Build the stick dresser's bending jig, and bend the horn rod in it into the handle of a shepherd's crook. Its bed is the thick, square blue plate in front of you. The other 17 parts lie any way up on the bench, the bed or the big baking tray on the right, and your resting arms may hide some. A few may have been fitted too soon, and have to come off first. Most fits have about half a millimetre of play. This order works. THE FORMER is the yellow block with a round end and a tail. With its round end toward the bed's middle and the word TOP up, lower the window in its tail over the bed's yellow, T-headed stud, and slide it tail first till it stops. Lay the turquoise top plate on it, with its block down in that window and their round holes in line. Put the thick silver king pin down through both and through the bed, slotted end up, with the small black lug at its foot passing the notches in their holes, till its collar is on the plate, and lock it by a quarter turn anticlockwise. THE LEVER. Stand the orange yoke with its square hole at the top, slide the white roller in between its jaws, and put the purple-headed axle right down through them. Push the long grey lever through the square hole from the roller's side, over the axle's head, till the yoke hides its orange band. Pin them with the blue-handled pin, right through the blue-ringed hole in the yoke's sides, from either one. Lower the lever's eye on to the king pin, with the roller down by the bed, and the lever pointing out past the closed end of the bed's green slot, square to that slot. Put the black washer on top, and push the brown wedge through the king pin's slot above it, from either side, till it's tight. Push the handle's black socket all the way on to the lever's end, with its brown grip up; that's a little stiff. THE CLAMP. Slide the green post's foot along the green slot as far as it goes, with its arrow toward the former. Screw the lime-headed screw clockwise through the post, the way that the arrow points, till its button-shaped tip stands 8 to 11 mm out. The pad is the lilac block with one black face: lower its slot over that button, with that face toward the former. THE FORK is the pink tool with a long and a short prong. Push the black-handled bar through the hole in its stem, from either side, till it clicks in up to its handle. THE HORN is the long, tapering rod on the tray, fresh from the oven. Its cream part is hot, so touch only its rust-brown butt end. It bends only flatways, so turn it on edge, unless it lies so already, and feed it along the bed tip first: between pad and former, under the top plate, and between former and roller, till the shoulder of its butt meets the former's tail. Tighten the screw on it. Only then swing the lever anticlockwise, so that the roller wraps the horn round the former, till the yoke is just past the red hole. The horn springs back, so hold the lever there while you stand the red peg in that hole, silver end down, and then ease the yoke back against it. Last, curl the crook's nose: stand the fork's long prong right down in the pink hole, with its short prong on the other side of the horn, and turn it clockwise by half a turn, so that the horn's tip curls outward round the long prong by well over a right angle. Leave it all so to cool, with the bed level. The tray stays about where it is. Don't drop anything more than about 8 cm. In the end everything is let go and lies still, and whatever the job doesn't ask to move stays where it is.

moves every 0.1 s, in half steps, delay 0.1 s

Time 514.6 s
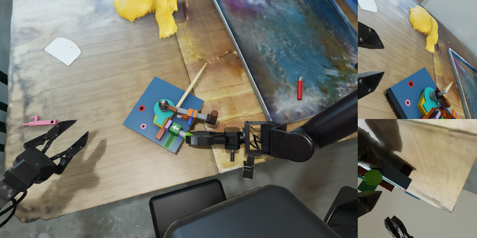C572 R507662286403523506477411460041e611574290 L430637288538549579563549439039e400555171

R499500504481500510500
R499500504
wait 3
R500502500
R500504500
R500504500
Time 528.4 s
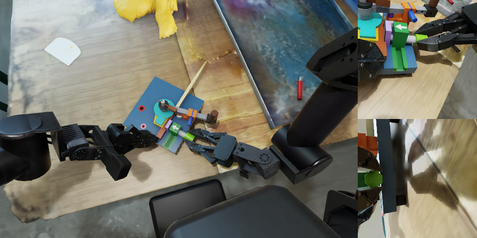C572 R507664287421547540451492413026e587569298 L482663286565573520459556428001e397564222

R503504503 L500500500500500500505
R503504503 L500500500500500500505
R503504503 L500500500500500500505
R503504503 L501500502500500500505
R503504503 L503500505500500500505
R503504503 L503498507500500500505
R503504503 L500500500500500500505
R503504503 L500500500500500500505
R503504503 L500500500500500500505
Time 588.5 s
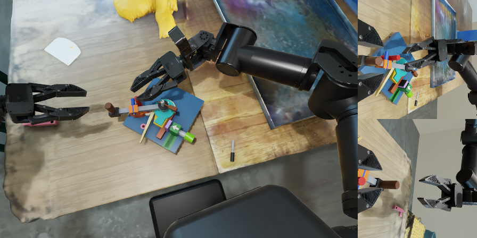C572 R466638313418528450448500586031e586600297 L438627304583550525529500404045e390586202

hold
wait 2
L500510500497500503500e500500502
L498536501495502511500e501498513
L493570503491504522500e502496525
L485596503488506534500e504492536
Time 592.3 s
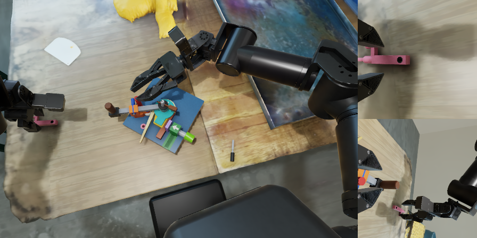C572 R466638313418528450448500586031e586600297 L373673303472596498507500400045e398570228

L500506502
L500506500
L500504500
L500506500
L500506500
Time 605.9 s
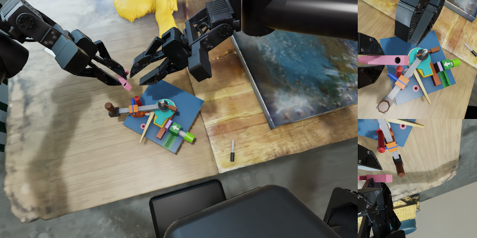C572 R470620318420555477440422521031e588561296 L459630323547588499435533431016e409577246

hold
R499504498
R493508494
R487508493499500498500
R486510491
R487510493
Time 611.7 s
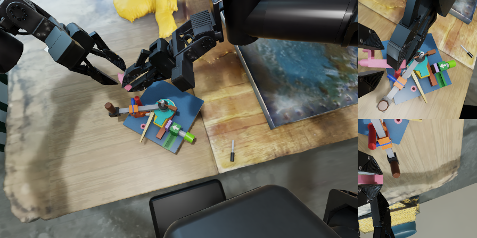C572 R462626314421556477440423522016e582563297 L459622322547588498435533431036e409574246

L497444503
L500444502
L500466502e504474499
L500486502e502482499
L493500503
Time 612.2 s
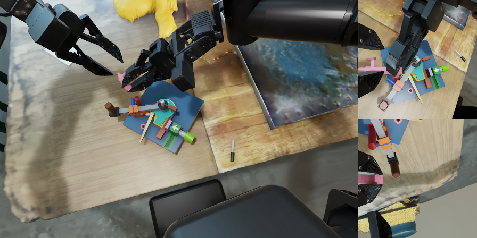C572 R462626314421556477440423522016e582563297 L459613322547588498435533432036e410570246

L498498501
hold
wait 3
R497496493493502504490e502504500
R494488472478506513490e512506501
R495484452462516522490e525508500
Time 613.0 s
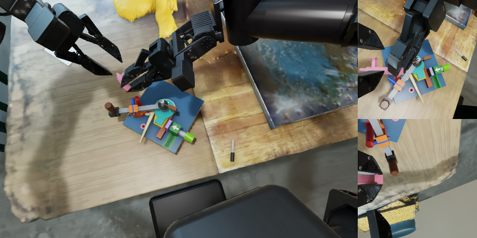C572 R461623312417550475444422528016e584563297 L459613323547588498435533432036e410569246

R498482446447526527490e538508496
R506480458438534527490e542510495
R515486479437540524490e543510494
R525498498443542517490e541508493
R527510508455536510490e532506493
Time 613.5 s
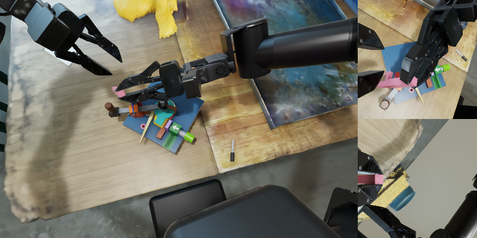C572 R462617305402517488480441578016e592565296 L459613323547588498435533432036e410569246

R521510507472524506490e522504495
R510508502489510502490e509502498
R502504500
hold
hold
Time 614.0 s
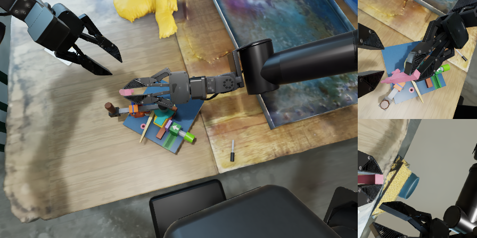C572 R464619306401513496490451586016e595564295 L459613323547588498435533432036e410569246

hold
R498494500e500494500
R495476497494502501490e497478495
R490454491487506501490e496458489
R489438485485508501490e496440483
R491430484484510498490e496426474
R495432485482514496490e498418467
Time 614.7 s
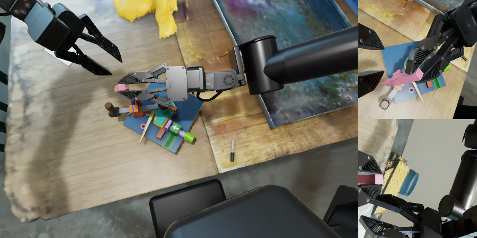C572 R462607305401513502497462592016e594555292 L459613323547588498435533432036e410569246

R502440484481516494490e497416458
R508454481481516492490e498418454
R514466485486516491490e499426452
R517476490488516491490e500438455
R516484493491514494490e502454464
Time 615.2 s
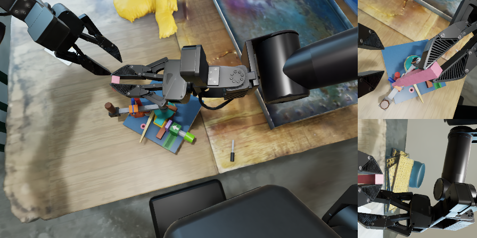C572 R465597303403521515510478597016e594538283 L459613323547588498435533431036e410569246

R512492494495508497490e501472478
R505498497e500488490
hold
hold
hold
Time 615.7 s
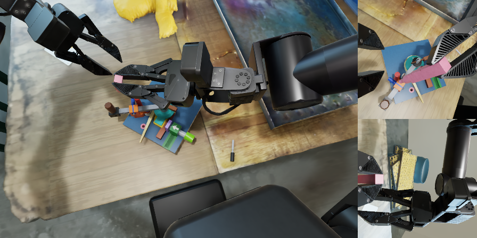C572 R466596302404523518514480597016e594535281 L459613323547588498435533431036e410569246

hold
R498518501497504497490e498508508
R493564504486512491490e495534530
R491618496474520481490e491568555
R496652481467526476490e491596566
R507654463469524476490e494608562
R512628456472518477490e497600549
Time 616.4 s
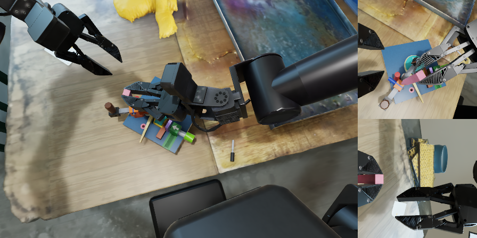C572 R466624302415543530531494595016e593547289 L459613323547588498435533431036e410569246

R510582465481510485490e499568529
R500528482493502496490e499532512
R499506494
hold
hold
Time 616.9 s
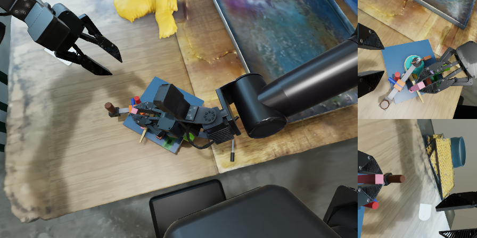C572 R468634298419551530535500594016e592558294 L459613323547588498435533431036e410569246

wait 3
R500504498
R500506498
R500508498
R500508498
R502508500499498498490
R502508500
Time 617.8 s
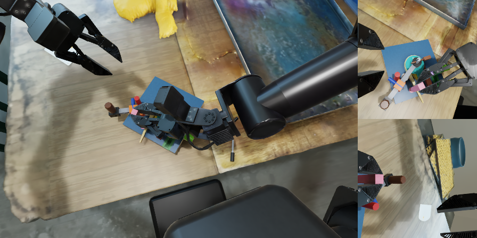C572 R468636297419551529533500594016e592559295 L459613323547588498435533431036e410569246

R501504506
R501506504
R501506502
R501508502
R501506502
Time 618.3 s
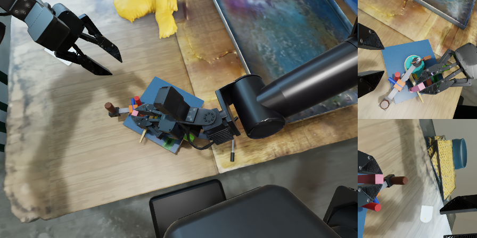C572 R468637297419551529533500594016e592559295 L459613323547588498435533431036e410569246

R501508502
R501506502500498500490
R501508502
R501506504
R501506504
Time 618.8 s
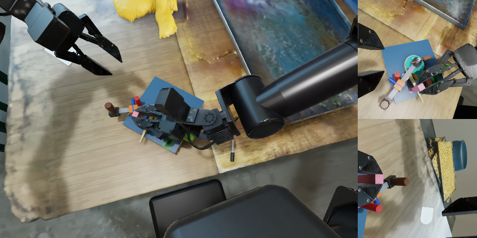C572 R468638297419551527532500595016e592560295 L459613323547588498435533431036e410569246

R501502504
R501502504
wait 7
R499500498
R500502498
R500504498
R500506498
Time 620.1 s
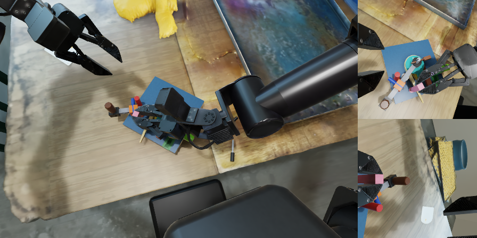C572 R468639297419551528532500595016e592560295 L459613323547588498435533431036e410569246

R500506500
R500506500
R500504500
R500504500
R500506500
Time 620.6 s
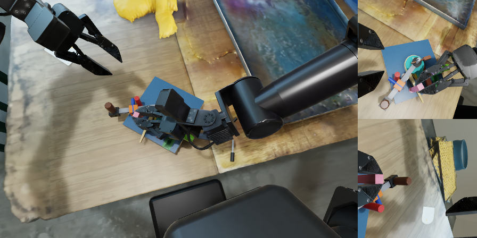C572 R468639297419551528532500595016e592561295 L459613323547588498435533431036e410569246

R500506500
R500506500
R500506500
R500506498
R500504500
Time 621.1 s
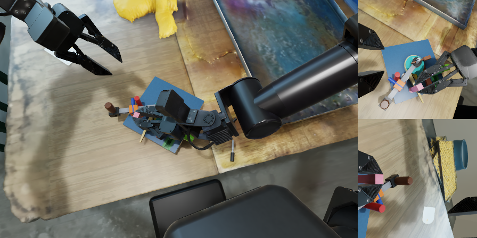C572 R468641297419551528532500595016e591562296 L459613323547588498435533431036e410569246

R500504500
R500506500
R500508498
R500506500
R500504500
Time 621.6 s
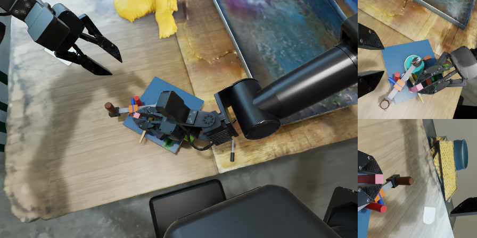C572 R468642297419551528532500595016e591562296 L459613323547588498435533431036e410569246

R500504500
R500506498
R500506498
R500506500
R500508500
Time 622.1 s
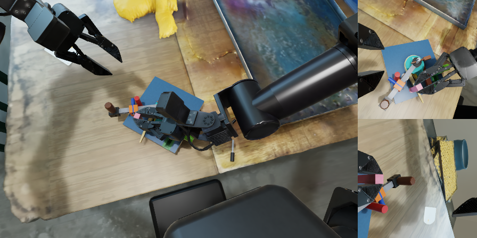C572 R468643297419551528532500595016e591563296 L459613323547588498435533431036e410569246

R500506500
R500504500
R500504500
R500506500
R500506500
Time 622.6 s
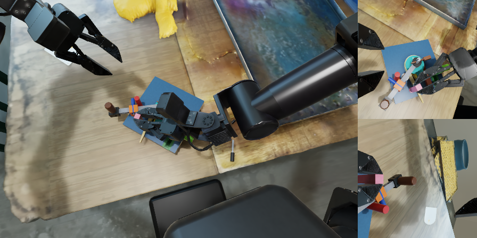C572 R468644297419551528532500595016e590564296 L459613323547588498435533431036e410569246

R500506500
R500504500
R500504500
R500504500
R500506500
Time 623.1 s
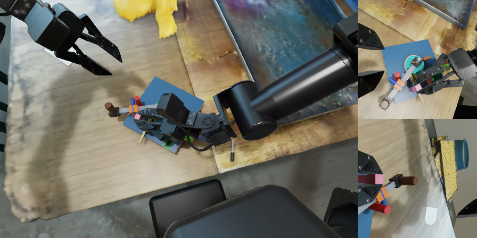C572 R468645297419551528532500595016e590564297 L459613323547588498435533431036e410569246

R500506500
R500508500
R500500500
hold
hold
